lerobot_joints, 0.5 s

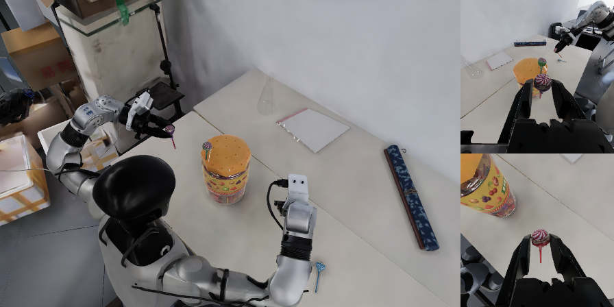R joints -86 -73 41 5 79 78 22, 334 -152 180, 42 45 -79, 63 -77 -10, 26. L joints 31 89 84 -13 -82 51 -58, 229 190 310, 53 -78 -32, -82 -57 1, 26. Camera -94 -339 947, 46 43 -78, 69 -73 0
{"right_j1.pos": -86.5, "right_j2.pos": -73.0, "right_j3.pos": 41.0, "right_j4.pos": 4.5, "right_j5.pos": 78.7, "right_j6.pos": 78.4, "right_j7.pos": 22.5, "right_grip.pos": 33, "left_j1.pos": 30.6, "left_j2.pos": 89.2, "left_j3.pos": 83.9, "left_j4.pos": -13.3, "left_j5.pos": -81.7, "left_j6.pos": 51.3, "left_j7.pos": -58.4, "left_grip.pos": 32}

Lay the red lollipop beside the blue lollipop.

{"right_j1.pos": -85.2, "right_j2.pos": -73.7, "right_j3.pos": 53.6, "right_j4.pos": 10.0, "right_j5.pos": 73.4, "right_j6.pos": 74.3, "right_j7.pos": 24.7, "right_grip.pos": 0, "left_j1.pos": 30.6, "left_j2.pos": 89.2, "left_j3.pos": 83.9, "left_j4.pos": -13.3, "left_j5.pos": -81.7, "left_j6.pos": 51.3, "left_j7.pos": -58.4, "left_grip.pos": 0}
